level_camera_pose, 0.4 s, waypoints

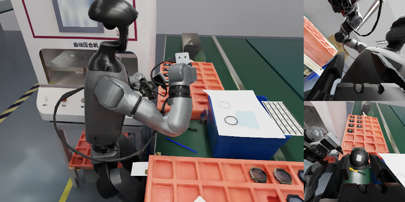R 116 380 723, 5 54 84, 100 -10 0, 44. L -13 398 684, 12 -48 -87, -58 -75 33, 62. Camera 606, 0 55 83, 100 0 0
R529595431505554584600490500044 L497599421512452413442425533062

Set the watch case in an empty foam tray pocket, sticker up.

R530602433507560580600493496028 L494602423517454413444423530062
